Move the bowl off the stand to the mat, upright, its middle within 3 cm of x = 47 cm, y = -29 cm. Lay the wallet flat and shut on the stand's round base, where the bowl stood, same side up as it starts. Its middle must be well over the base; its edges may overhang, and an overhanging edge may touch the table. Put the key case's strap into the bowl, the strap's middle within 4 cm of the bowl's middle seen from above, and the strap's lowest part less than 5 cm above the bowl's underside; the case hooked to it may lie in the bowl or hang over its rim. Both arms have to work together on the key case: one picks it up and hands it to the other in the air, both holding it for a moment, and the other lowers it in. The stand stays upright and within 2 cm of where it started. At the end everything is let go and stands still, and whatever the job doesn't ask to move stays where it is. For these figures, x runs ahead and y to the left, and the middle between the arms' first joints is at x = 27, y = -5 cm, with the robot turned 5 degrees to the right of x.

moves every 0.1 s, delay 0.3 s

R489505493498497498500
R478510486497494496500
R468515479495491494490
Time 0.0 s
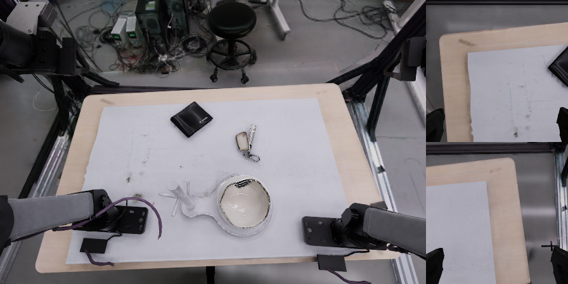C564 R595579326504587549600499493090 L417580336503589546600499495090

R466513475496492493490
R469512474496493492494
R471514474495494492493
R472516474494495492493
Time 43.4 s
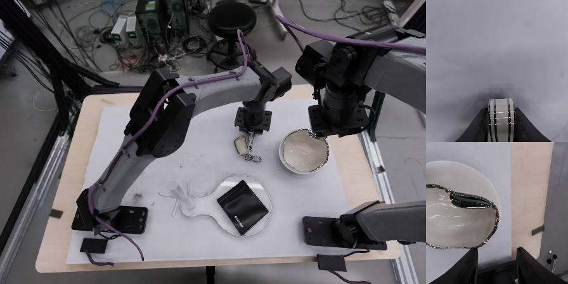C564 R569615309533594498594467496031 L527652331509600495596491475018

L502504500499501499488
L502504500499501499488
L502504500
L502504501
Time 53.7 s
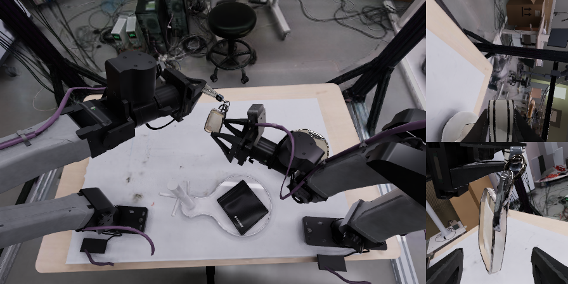C564 R498610314414496550545537581056 L491596336564540566527408529013

R491496506
R493498505
R495498503
R495498502500500501480
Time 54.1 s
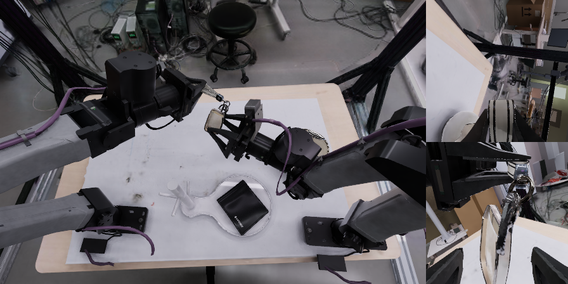C564 R496608316414493550545537582056 L491596336564540566527408529013

R495498502500500501480
R495497502500499501490
R497496502
R498497501
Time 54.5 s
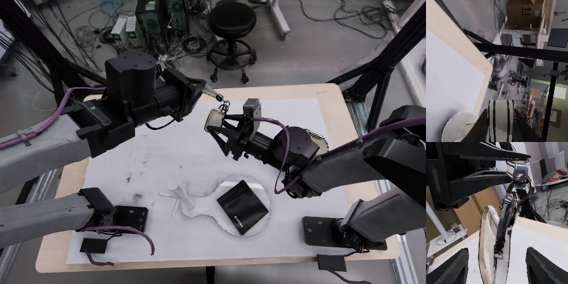C564 R496608317414494550545537581042 L491596336564540566527408529013

hold
R500500500500500500481
R500500500500500500481
R500500500500500500489
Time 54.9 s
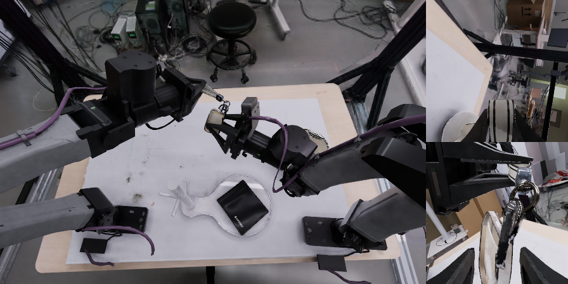C564 R495607317414493550544537582037 L491596336564540566527408529013

R501501501
hold
R501501501
R501501501500501500480
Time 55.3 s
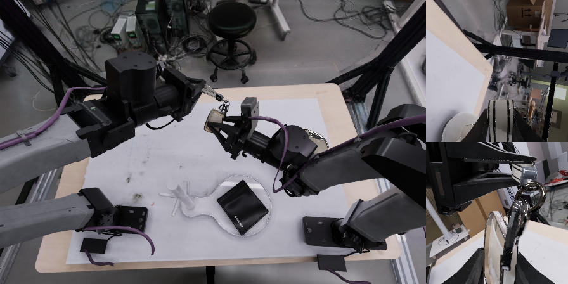C564 R494607317413493549543537582020 L491596336564540566527408529013

R501501501500501500480
R501503501501501498484
R500509501499501496487 L500498501
R500508501499501496487 L500498501
R500508501499501496487 L500498501
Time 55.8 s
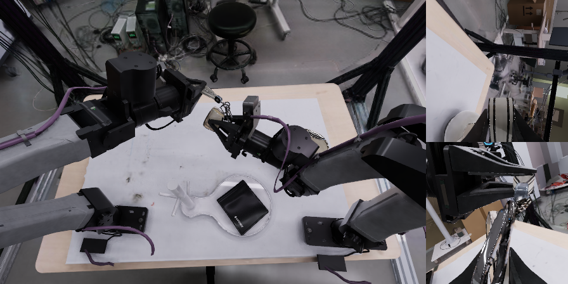C564 R495605317413490549542538582014 L491596336564540565528409529013

R500508501499501497490 L500498501
R500508501499500497490 L500498501
R500508501499500497490 L500498501
R500508500498500497490 L500498501
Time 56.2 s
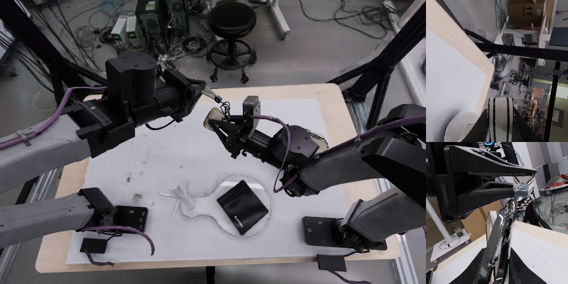C564 R495605317414490549542537583014 L491596336564540565528409529013

R500508500498500497490 L501498501
R500506500 L501498501
R500506500 L501498501
R500506500 L501498501
R500506500 L501498501
R500506500 L501498501
R500506500 L501498501
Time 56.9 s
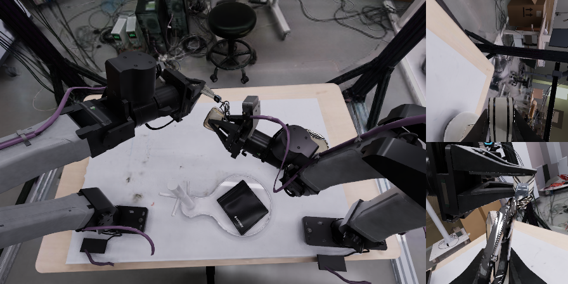C564 R495605317414490549543537583014 L491596336564540566528409529013

R500506500 L501498500
R500506500 L501498500501500499514
R500506500 L501498500500500500506
R501504500
R501487499502500506490 L499506498499501503500
R501474498505499510490 L498509497499502505500
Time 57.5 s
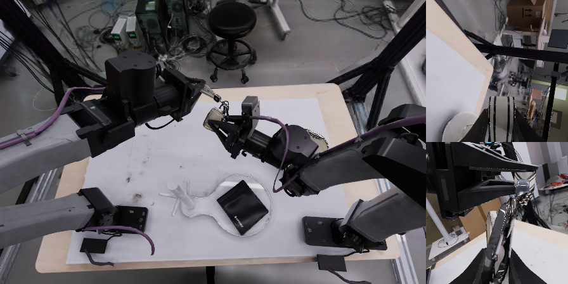C564 R494608317413494549544536582012 L491595337564539567525408529018

R500472498506499511490 L498510497498502505500
R500472498506499511490 L498510497498502505500
R500473498506499510490 L498509497498501504517
R500477498505499509490 L498507498499501503517
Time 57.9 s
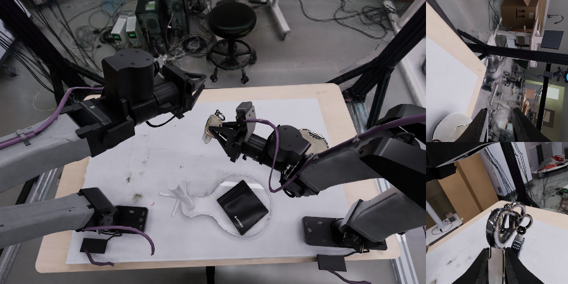C564 R494614317414504550548537580011 L491593337565536567523407528019

R500481498505499507490 L499505499499500502510
R500485498504499505490 L499503499
R500491499503499503490 L500502499
R500496499
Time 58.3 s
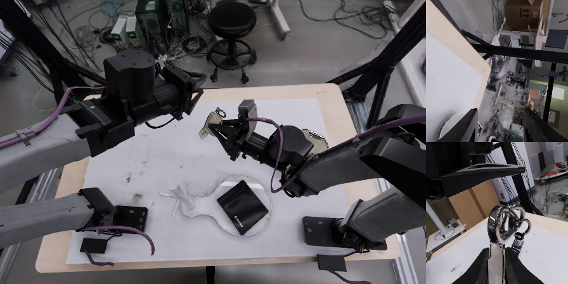C564 R494611317413498550546538581011 L491595337564539567526408529035

hold
hold
R500502500 L493496492
R500502500 L486492485
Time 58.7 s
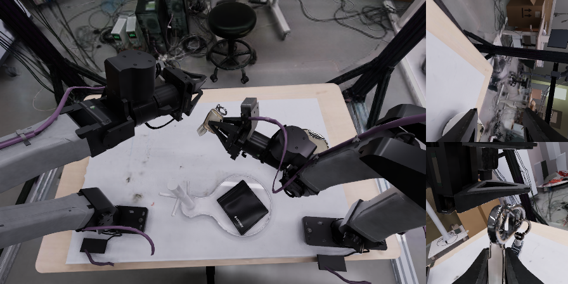C564 R494607317413492550544537582011 L491595336564540566527408529036

R500502501 L477486476
R500502501 L472488470
R500502501 L477500477497500502500
R507502499497500494490 L476508477495500504500
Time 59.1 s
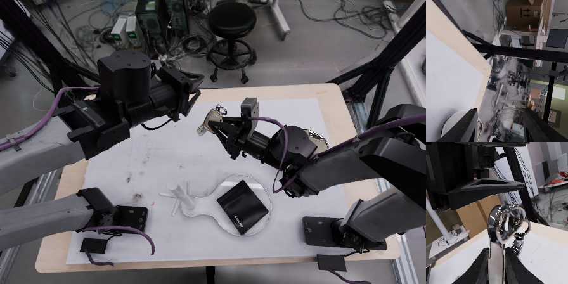C564 R494607316413492549543537582011 L489592334564538567526407528036

R514501496495500489490 L474512476494500505500
R514500496495500490490 L478513480495500505500
R514502494495499487490 L474509477496500504500
R515514493491498482490 L472510476495500504500
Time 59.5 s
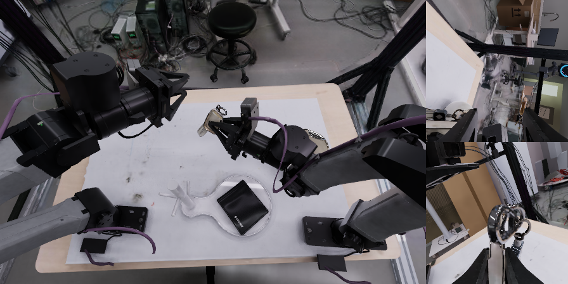C564 R495607316413495549544537582011 L482585326565534568523406525036

R517518492490498480490 L471511475495500504500
R522514490489497478490 L470507473496500504500
R524517489488497475490 L471507473496501504500
R526516488486496472490 L480508481495501504500
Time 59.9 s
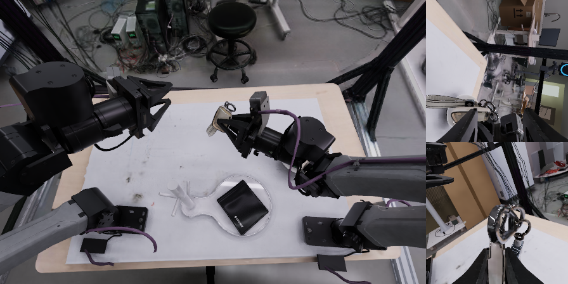C564 R502602315413505549548536580011 L472582318565534568523406525036

R528514486486496471490 L490506489496502503500
R530517483485495470490 L499504494497503502500
R533521480484495469490 L500503497
R536521478483495470490
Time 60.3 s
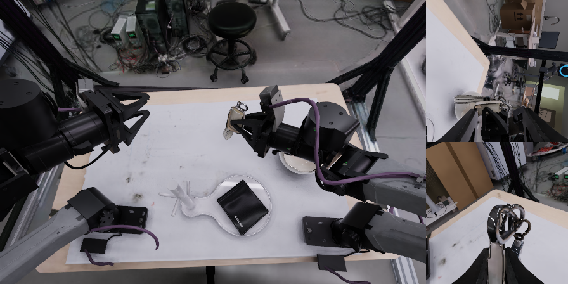C564 R509601313415522548553533578011 L464582312563536569524407527036

R537518476484495471490
R539514474485494472490
R540511473485494472490 L501498500
R541510472485494473490
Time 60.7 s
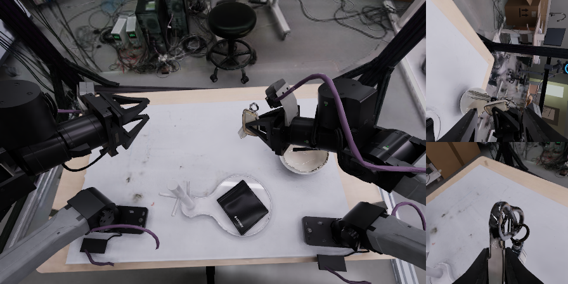C564 R518603311424549543560528575011 L464583311564538566526408528036

R542511472485494473490
R545513471485494472490
R547513471485495472490
R548511470486495472490
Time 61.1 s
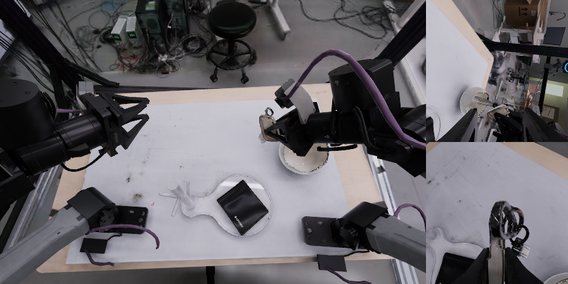C564 R529603307437570534564522573011 L464583310565538566526408528036

R550510469486495472490
R552510469486495472490
R552509469486495472490
R539506474488495479490
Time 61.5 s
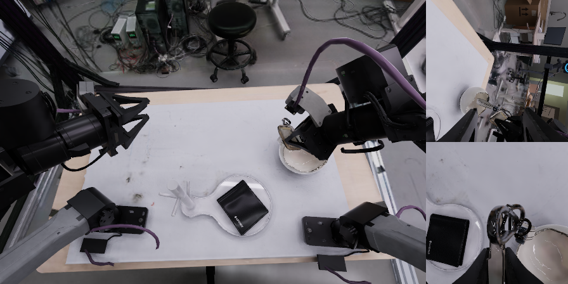C564 R541606302455586523567515573011 L464583311565538566526408528036

R536505475489495481490
R533503477490495483490
R533502479491496483490
R526500482492496486490
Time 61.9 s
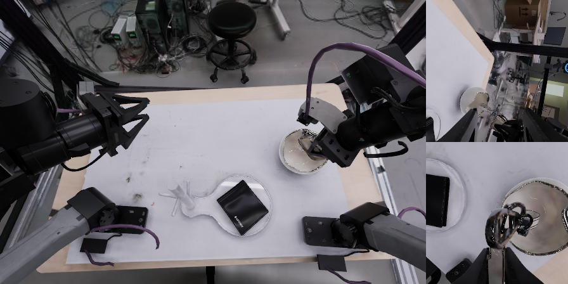C564 R553608296475596513568508573011 L464583311565538566526408528036

R523499483493496488490
R521498485494497490490
R519498485494497490490
R517497486495497491490
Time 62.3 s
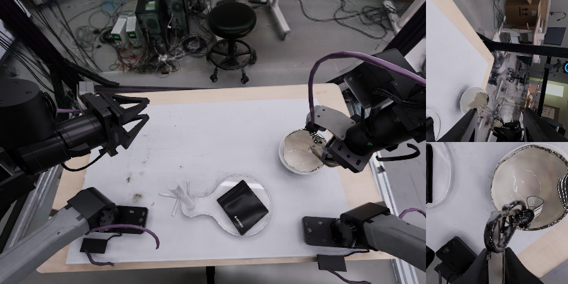C564 R561610293487599507567503574011 L464583311565538566526408528036

R516497486495497492490
R516497486495498492490
R516498486495498492490
R514497486495498493490
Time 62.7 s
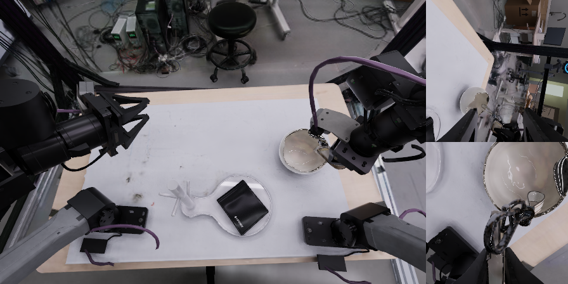C564 R564610292494600506567500574011 L464583311565538566526408528036

R511497487495498495490
R509497487495498496490
R508497488496498497490
R507497488496498497490
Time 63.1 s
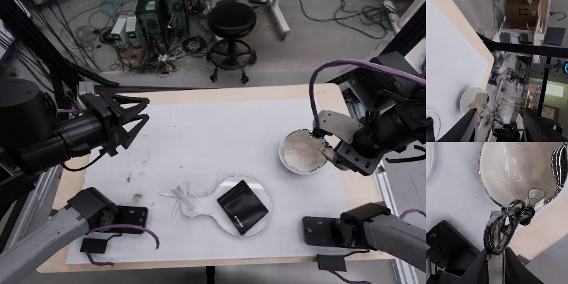C564 R567610291498600505567498575011 L464583311565538566526408528036

R507497488496498497490
R505497489496498497490
R504498492497499498490
R502498496
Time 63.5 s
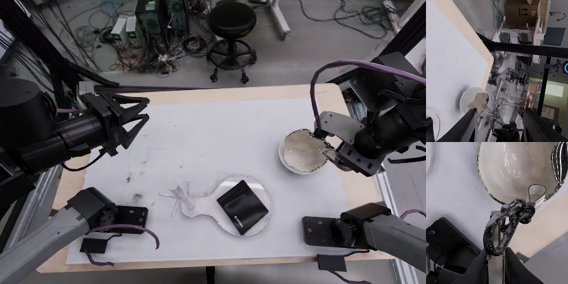C564 R568610290499600504566498575011 L464583311565538566526408528036

R500498499
hold
hold
hold
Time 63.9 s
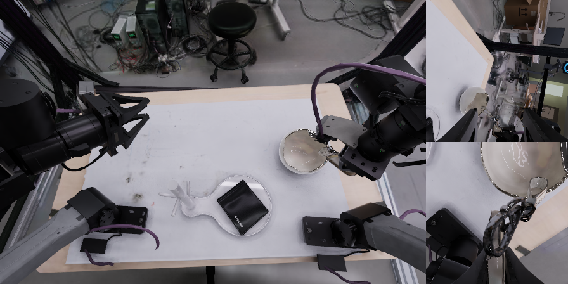C564 R569610288501600500565499576011 L464583311565538566526408528036

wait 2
R502513498497500497490
R505525495494500495490
R508539493491500492490
R508546493490501491490
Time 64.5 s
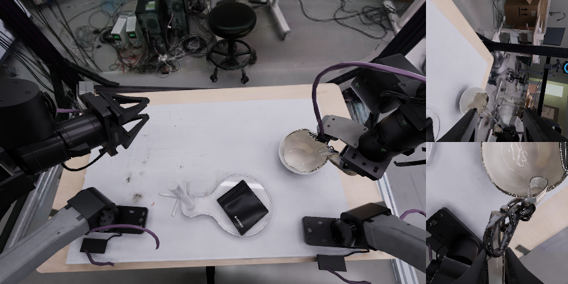C564 R569609288501600501565499576011 L464583311565538566526408528036

R504543500494501494490
R499539505498501497490
R491528514
R484521519
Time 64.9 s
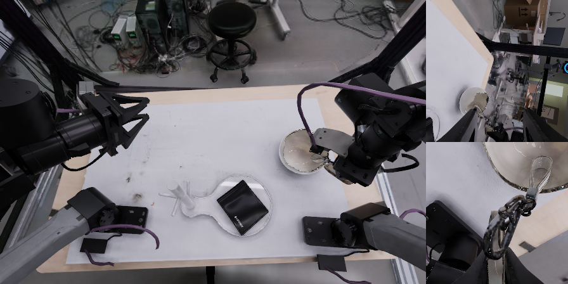C564 R571620285508599491565502576011 L464583311565538566526408528036

R480516523
R478514524502502500490
R478513525503503500490
R479513524503503501490
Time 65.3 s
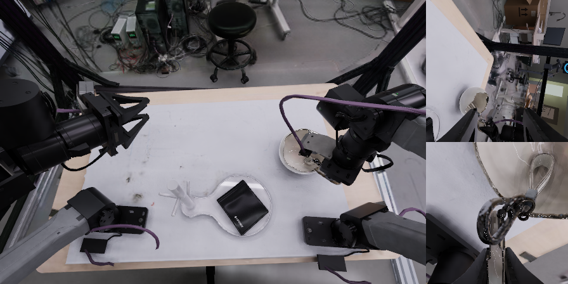C564 R569628288511599488564502577011 L464583311565538566526408528036

R485511517502503501490
R489511514502503501490
R490511513502502501490
R490513514
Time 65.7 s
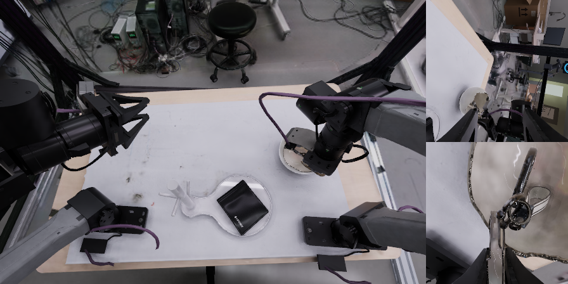C564 R563632294511599489564501577011 L464583311565538566526408528036

R490514514503502501490
R490515516504502502490
R490516518505501502490
R490518520505501502490
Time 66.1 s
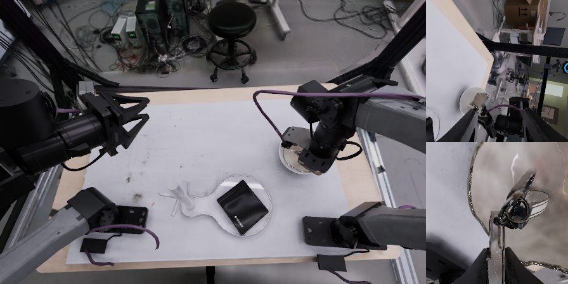C564 R562633295512598486564503576011 L464583311565538566526408528036

R489519521506501502490
R489520523507501503490
R490519522507501503490
R490519521507501503490
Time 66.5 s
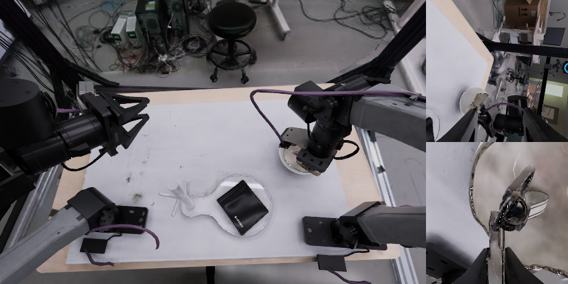C564 R561633295513598484565504576011 L464583311565538566526408528036

R490519521507500503514
R490519520508500503507
R491519520508500503505
R497512508503500501500
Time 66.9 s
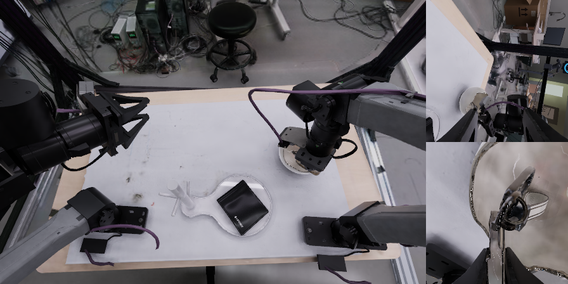C564 R561633295513598483565504576012 L464583311565538566526408528036

R500507502
R501503498
R502501496
R503500495498500499516
